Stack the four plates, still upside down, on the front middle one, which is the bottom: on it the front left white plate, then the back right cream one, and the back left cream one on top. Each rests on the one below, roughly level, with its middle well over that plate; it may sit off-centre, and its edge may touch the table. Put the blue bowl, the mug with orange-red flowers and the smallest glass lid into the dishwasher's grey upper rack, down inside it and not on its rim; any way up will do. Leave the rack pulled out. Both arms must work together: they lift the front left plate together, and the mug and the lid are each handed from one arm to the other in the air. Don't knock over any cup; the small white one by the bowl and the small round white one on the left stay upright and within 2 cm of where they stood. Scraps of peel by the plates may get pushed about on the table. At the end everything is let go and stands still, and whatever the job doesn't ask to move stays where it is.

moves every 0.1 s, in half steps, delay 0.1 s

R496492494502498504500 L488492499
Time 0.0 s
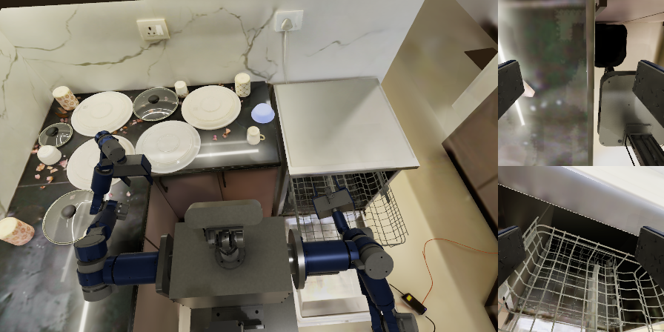C558 R584773398495536593593468518086e610754256 L386749385501600503600498505086e365729348

R499484492505498508500 L480488499
R489468481513492515500 L456474493e443466486
R482454473517488523500 L437462490500502500500e421450479
R465432478518480525500 L429462484500520502500
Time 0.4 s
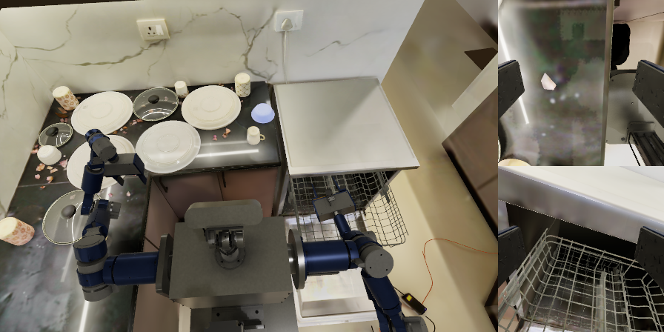C558 R581767394487529595595475520086e616749253 L378745383501600502600499505086e357725346

R451410487521472523500 L433468478500536504500
R442406500517470521500 L439476474500544506500e427454457
R437408512513470519500 L443480474500550506500e423452447
R444426529507480512500 L444482472500550506500
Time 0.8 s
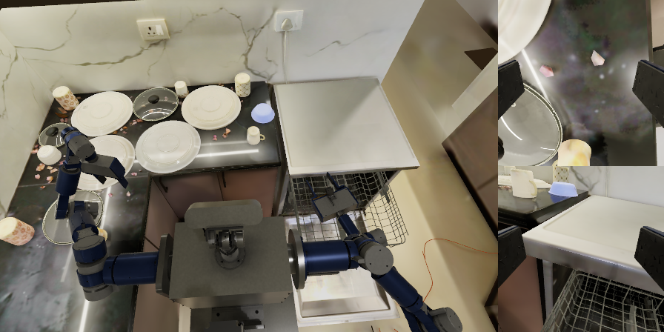C558 R570750392465514593592489537086e633739257 L363738378498600501597502475086e343715339

R453448543502488506500e505544576 L446484473500550506500
R463462548500494504500 L446482473500550506500e451464449
R469470546496496502500 L448482473500550506500e449460443
R473474548496498500500 L446482473500550506500
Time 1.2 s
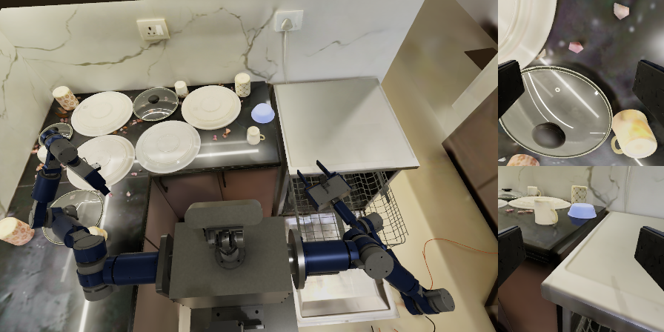C558 R560740399456512589589493545086e636745273 L351733371494600502579506439086e332708329

R475476549496500500500 L445484475500550506500
R475478549494500500500 L445484475500550506500
R475476551496498500500 L446484473500550506500e471474444
R473476550496498500500 L446484473499548508500e474474440
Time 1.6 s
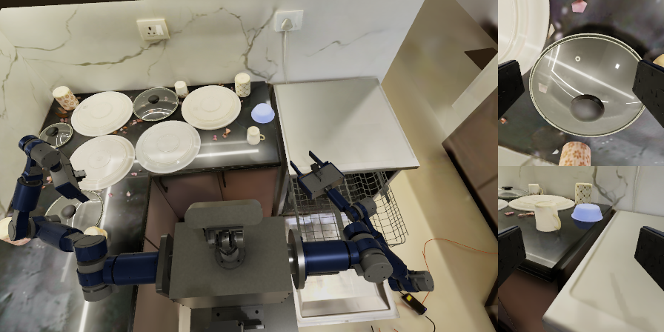C558 R553736408454517587588495548086e631754291 L339729365491599504548508413086e325703318

R473476550494500500500e453528585 L446484473499548508500
R471474552494500502500e446524589 L445484475500550506500
R468474556494500502500 L445484475500550506500
R468476562492500499500 L445484475500550506500
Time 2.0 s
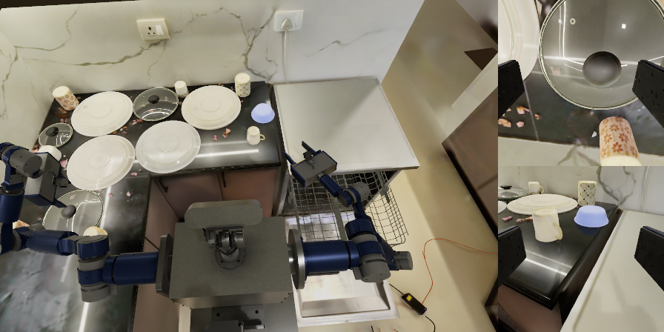C558 R546733419453522585587497549086e622758310 L327725359488599508509510401086e321700307

R468478564490502499500 L446486473498548506500
R466480570488504497500 L448486473500546506500
R465484574486506495500 L449486475500548506500
R465488582482510495500 L449486477500546506500e497502478
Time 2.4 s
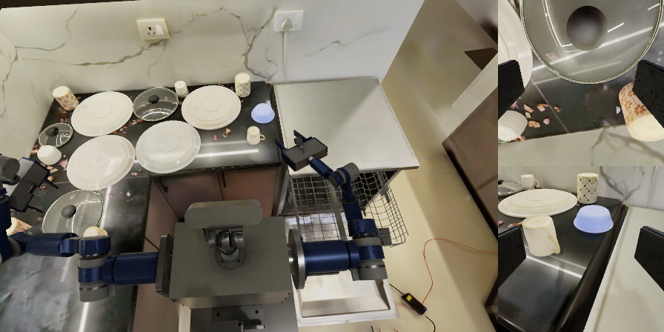C558 R538731432455531584588499548086e609757331 L316721353487598512469508405086e321702303

R464492588480512493500 L449486477500544506500e497498478
R467494586480512493500 L455486479500540506500
R469498584480514493500 L461490482500534506500
R469496578480514493500 L473494488500524504500
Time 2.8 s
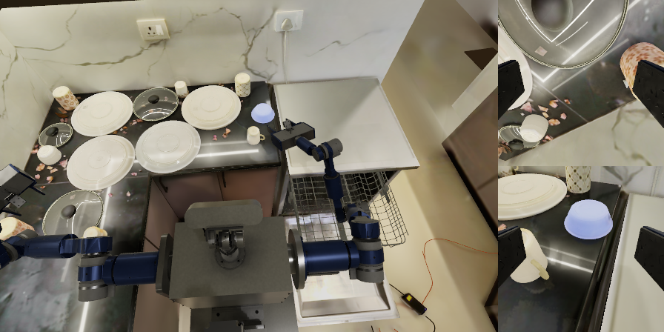C558 R530732450464546581592500540086e591748351 L306718348488598516439505421086e320701299

R471496572482512495500 L482496493500514500500
R476496565484510495500 L492500498
R478496561486510495500
R478498557486508495500
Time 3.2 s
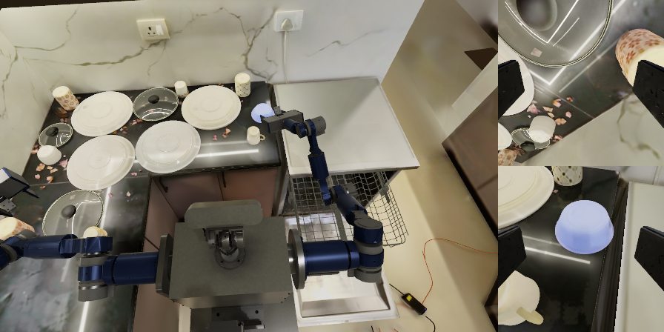C558 R524733465474559576595500532086e577735363 L303717346489598517432504427086e320701298

R481500555488508495500 Le499496488
R483514555492506498500 Le497496486
R483528555496504500500
R489526543
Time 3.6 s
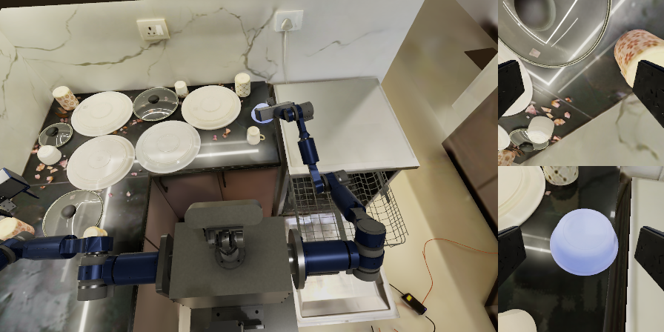C558 R519736476479565573596499528086e569723369 L302717345488598516432504427086e320701297

R496520530
R499508516
R502498506
R504496504
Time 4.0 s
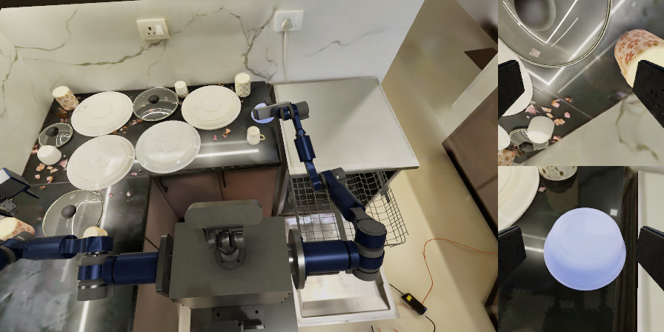C558 R518741481480566572596499528086e566721369 L302717346488598516432504427086e320701297

R504496504
R504496502
R504496502
R502498502
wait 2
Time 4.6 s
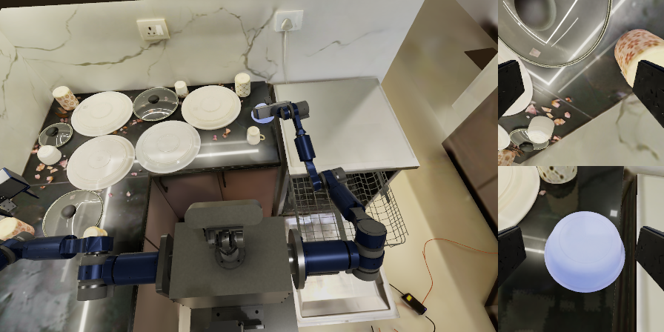C558 R518740482480566573596499527086e566721370 L302717346488598516432504427086e320701297

hold
L498502500500498500500e500502498
L496506498502496502500e500506496
L492512496502494502500e501512490
L487520491502492500500e501514484
L483522487502488502500e501518480
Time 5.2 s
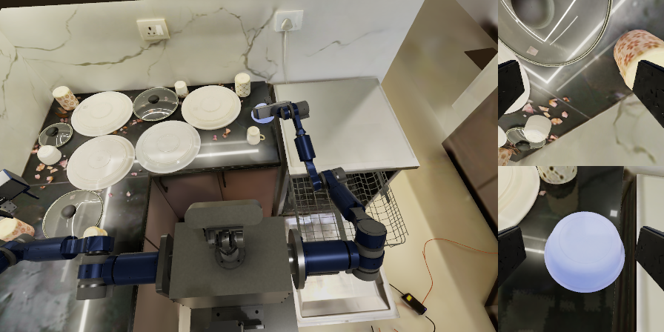C558 R518740482480566573596499527086e566721370 L301719345487598517434505425086e320702295

L479524485502486504500e502518476
L477524481502486504500e502518470
L475522476502486506500e502518468
L474520474501486508500e504516464
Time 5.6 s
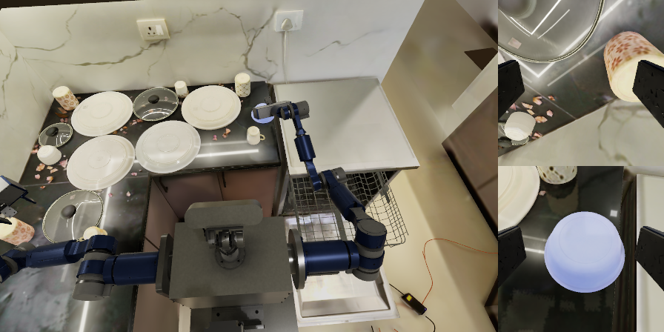C558 R518740482480566573596499527086e566721370 L297724342483597518442505419086e321706290

L474516472501484510500e502512462
L474512470501486510500e503508460
L474508470501488510500e504504462
L476502472501488510500e502500464
